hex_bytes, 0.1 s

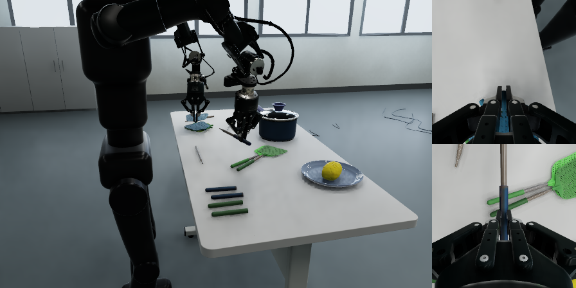R 89 395 1136, -6 97 24, 87 -7 48, 12. L -91 441 1518, -1 95 -31, -100 1 4, 8. Camera 509, 0 35 94, 100 0 0

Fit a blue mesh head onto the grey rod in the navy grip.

800800800800800800FFF82E7FD8088158207F3FFF
